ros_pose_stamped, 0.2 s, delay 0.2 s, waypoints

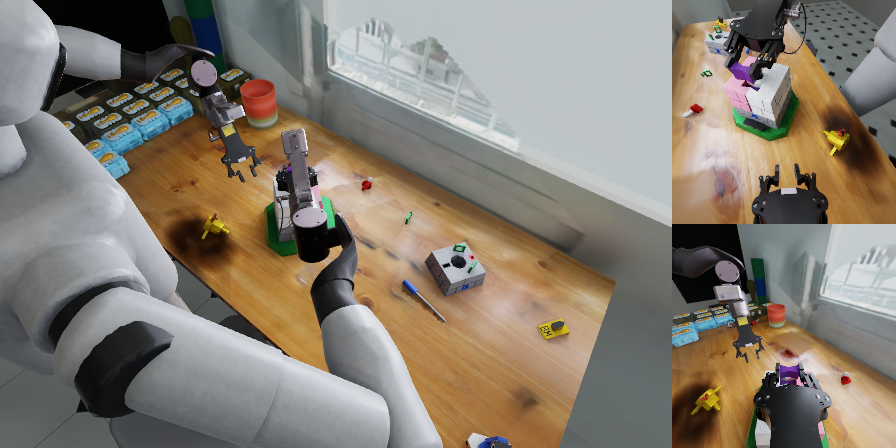R 422 36 177, 54 80 -26, 83 -56 0, 34. L 391 203 76, -10 -56 -82, -98 18 0, 29. Camera 49 -447 735, 45 43 -78, 69 -73 0
right_pose: {position: {x: 0.4217, y: 0.0361, z: 0.1770}, orientation: {x: -0.702, y: -0.374, z: -0.536, w: 0.284}}
right_gripper: {position: 0.0337}
left_pose: {position: {x: 0.3914, y: 0.2026, z: 0.0759}, orientation: {x: 0.610, y: -0.733, z: 0.192, w: 0.229}}
left_gripper: {position: 0.0288}

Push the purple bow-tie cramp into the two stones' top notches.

right_pose: {position: {x: 0.4213, y: 0.0367, z: 0.1695}, orientation: {x: -0.702, y: -0.377, z: -0.533, w: 0.286}}
right_gripper: {position: 0.0000}
left_pose: {position: {x: 0.3914, y: 0.2027, z: 0.0760}, orientation: {x: 0.611, y: -0.733, z: 0.192, w: 0.229}}
left_gripper: {position: 0.0290}
